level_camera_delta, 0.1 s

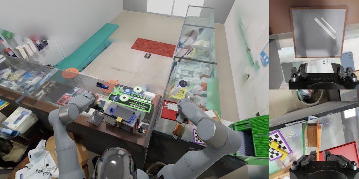R 359 991 563, 14 97 20, -82 0 57, 19. L -315 1133 750, 12 96 25, -90 -1 44, 63. Camera 1154, 0 74 67, 100 -1 0

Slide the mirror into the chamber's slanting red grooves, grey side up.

R500500500500500500501 L500510498500500499507
